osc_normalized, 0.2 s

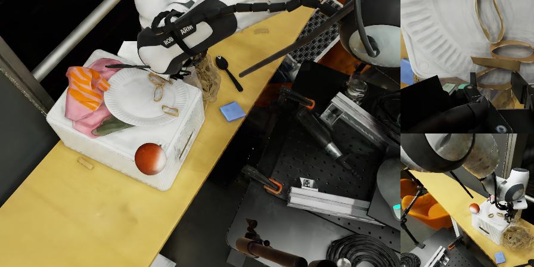R 662 -13 182, 1 -4 -100, 100 -1 1, 47. Camera 333 414 945, 19 -36 -91, -88 -47 0

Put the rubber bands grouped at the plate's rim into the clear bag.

[0.000, 0.001, 0.003, 0.000, 0.000, 0.000, -0.07]
